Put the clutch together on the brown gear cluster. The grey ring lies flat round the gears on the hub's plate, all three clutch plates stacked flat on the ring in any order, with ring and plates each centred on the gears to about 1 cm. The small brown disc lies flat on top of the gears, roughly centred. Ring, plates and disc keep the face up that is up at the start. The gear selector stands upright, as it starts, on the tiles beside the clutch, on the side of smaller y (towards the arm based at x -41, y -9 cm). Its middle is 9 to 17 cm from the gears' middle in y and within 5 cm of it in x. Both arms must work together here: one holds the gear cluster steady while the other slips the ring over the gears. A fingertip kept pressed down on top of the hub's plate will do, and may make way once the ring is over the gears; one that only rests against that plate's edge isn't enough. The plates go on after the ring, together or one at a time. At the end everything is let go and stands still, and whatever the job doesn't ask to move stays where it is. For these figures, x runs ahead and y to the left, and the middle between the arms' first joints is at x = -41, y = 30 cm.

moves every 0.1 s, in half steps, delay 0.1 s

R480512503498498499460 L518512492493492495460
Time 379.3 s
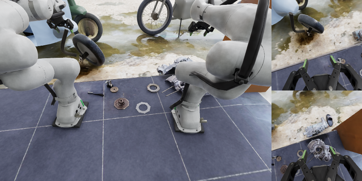C544 R605595484502588548600501495088e583553335 L383594496502587549600500497087e397552345

R459522505496496499460 L538524485487484488460
R422544506493492497460 L571542473477470482460
R401554505491490494460 L590554463470460477460
R386564500490488494467 L604562451465456480460
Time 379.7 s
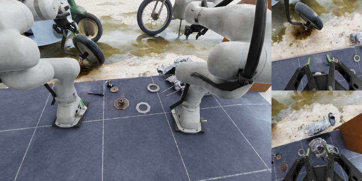C544 R594601484501589545600499500059e584552336 L393601491504592539598490514058e399551346

R386564493490488494478 L603562448465454480460
R386566482489488496488 L599564441462452483460
R387566476489488496500 L597564440463450485468
R390566467489486496500 L595564435463450490478
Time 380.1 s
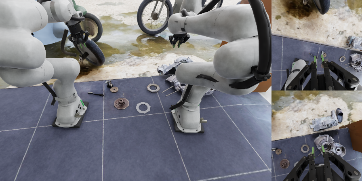C544 R571615482502593537599494510031e589549339 L414615479508599514585486551017e403548349

R393566461489486496500 L595564430462452491488
R396566454490488498500 L590566426461452495500
R399568446490488498500 L588566425460452497500
R404568438488486497500 L585566422461452501500
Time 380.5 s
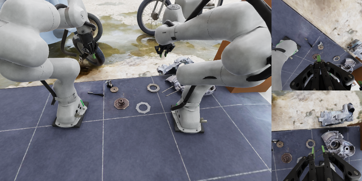C544 R549629472501596529598492521031e593544345 L433629464512599489560501580000e406545354

R408570433488486497500 L580566418460452503500
R413570426490486498500 L575568414460452508500
R419570422490486498500 L574570413460452510500
R427570415490486498500 L568572411458454513500
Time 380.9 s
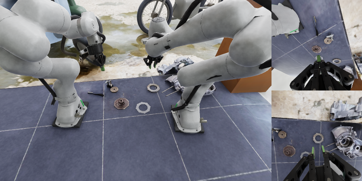C544 R530644457501598521594492532031e595538353 L449643446517592465527530592000e408540361

R430570412487486499500 L566572410457456515500e527468562
R440572407487486499500 L558572415458460518500e530466577
R445574405487486499500 L552572419460462520500
R454574400489488500500 L541564435467470519500
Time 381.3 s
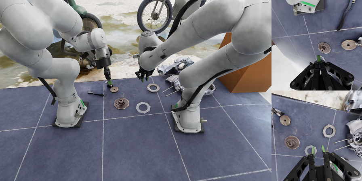C544 R517658438501599513590494543031e593532364 L461657426520580444492559581000e412534374

R459574397489488500500e454480550 L533556449473476515500
R469574399489486500500 L522540468484484509500
R474572403489486500500 L512530481490492504500
R482562422491490501500 L505514493
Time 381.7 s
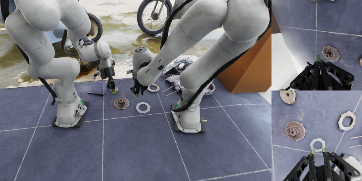C544 R510674417501600505585497553031e584528375 L467668416523571433475570566000e414529392

R489554435493492501500 L504504500
R495538464 L501500503
R498532478
R499516493
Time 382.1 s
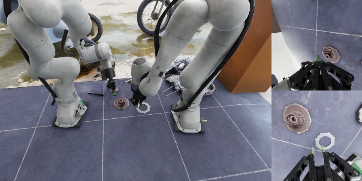C544 R508684405500600500582500557031e573527386 L468669416523570433474571565000e415528396

R499506497
hold
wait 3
R502522505
R504544510
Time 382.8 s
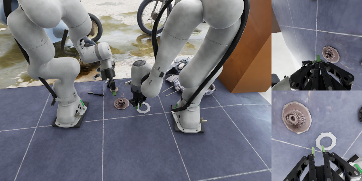C544 R508685405501600501582499557031e570527391 L467669416523571433474571566000e415528396

R501550507e443520658
R501544503e451524633
R503534499e462522590
R506530496e468520563
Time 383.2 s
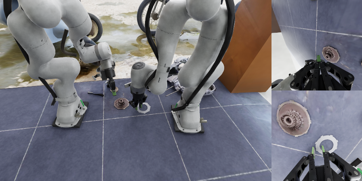C544 R508691406501600501582499557031e564529406 L467669416523571433474571566000e415528396

R506522500e477514540
R499508502
hold
hold
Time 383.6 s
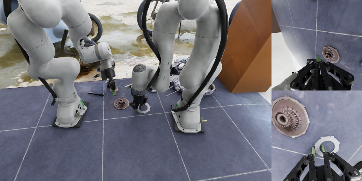C544 R508694406500600500582499557031e560531413 L467669416523571433474571566000e415528396

hold
hold
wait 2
R500500500498498499469 L494520498
R500500500498498499469 L490540498
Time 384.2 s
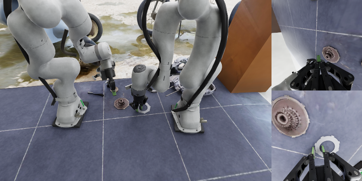C544 R508694406500600501582499557029e560531413 L467669416522571433474571566000e414528399

R500502500500500500472 L487566495
R501502498500500500479 L486578497
R498484499500496500479 L491574496
R498466499498494499479 L496564500
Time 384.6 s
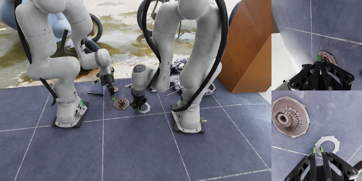C544 R508694405500600500582500558021e561531411 L464682415523570433474571566000e410529424

R493456508500472500490 L497540503
R488460508502448501490e534484372 L502524501
R475466509500424500490e522492408 L503512499
R468466515498404499490e516496438 L501512498
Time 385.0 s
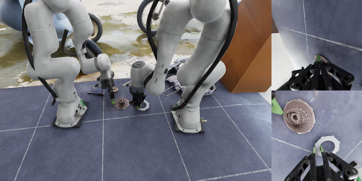C544 R506688406500600501571499570021e566528400 L464689415523571433474571566000e405536445

R462470515498396499490e509498471 L500512500
R458474513498392499490e503500497 L500510500
R459480516498398499490 L503508499e511504504
R463488517500410500490 L503508499e513502501
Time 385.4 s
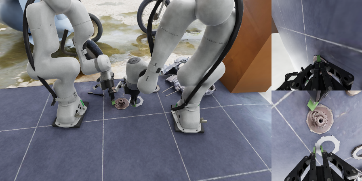C544 R500683409500600500514499599021e568527395 L464691415523570433474571565000e405537448

R468494515498422499490 L502506501
R471496514500424500490 L500506500
R468496515500424500490 L497506501
R469498513500426500490 L498508499
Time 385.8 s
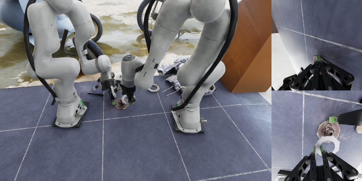C544 R493681411500600500454500589021e566528402 L464692415523570432474571565000e407537448

R475502514498438499490 L498510499
R477502514500448500490 L498510499
R484506509500462500490 L498510499
R489510506500474500490 L498510499
